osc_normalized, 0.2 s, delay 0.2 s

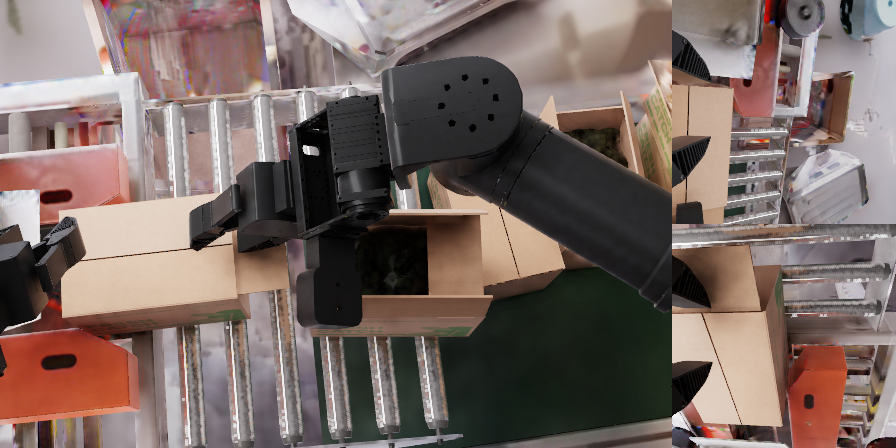R 455 86 308, 5 57 -82, 7 82 57, 44. L 464 241 382, 54 -18 -82, -7 -98 17, 45. Camera 200 19 1209, 27 -5 -96, -18 -98 0

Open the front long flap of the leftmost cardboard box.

[0.003, 0.028, -0.012, -0.064, 0.003, -0.001, 0.04, 0.000, 0.000, 0.000, 0.000, 0.000, 0.000, 0.05]
